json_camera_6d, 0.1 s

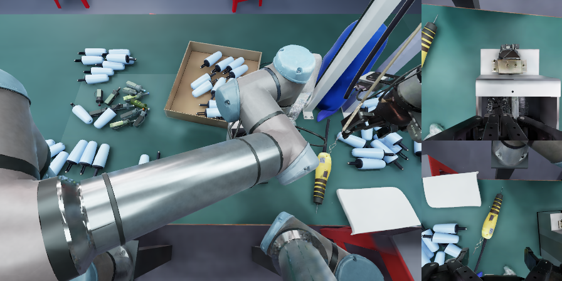R 395 -14 553, 0 43 90, -100 -1 0, 87. L 161 -15 672, 1 43 90, -100 8 -3, 1. Camera 757, -1 -43 -90
{"right": {"position": [0.395, -0.014, 0.553], "rotation": [-0.009, 0.904, -0.427, -1.000, -0.008, 0.004], "gripper": 0.087}, "left": {"position": [0.161, -0.015, 0.672], "rotation": [0.080, 0.901, -0.426, -0.997, 0.076, -0.027], "gripper": 0.001}}

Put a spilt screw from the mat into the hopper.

{"right": {"position": [0.395, -0.014, 0.553], "rotation": [-0.009, 0.904, -0.427, -1.000, -0.008, 0.004], "gripper": 0.087}, "left": {"position": [0.161, -0.009, 0.688], "rotation": [0.078, 0.902, -0.425, -0.997, 0.074, -0.025], "gripper": 0.000}}
